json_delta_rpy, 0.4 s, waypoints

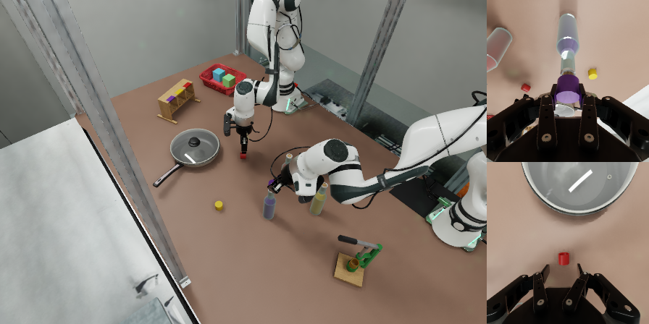R 429 -327 75, 1 0 -100, -59 -81 -1, 66. L 546 7 229, 14 -49 -86, 96 27 0, 34. Camera 1019 443 1100, -39 -52 -76, -80 61 0

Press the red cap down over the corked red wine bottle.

{"right": {"position": {"x": 1.5, "y": 1.5, "z": -51.9}, "rotation": {"roll": -0.2, "pitch": 0.6, "yaw": -0.3}, "grip": 0.74}, "left": {"position": {"x": 0.8, "y": 2.0, "z": -0.7}, "rotation": {"roll": 0.1, "pitch": 0.1, "yaw": 0.1}, "grip": 0.00}}
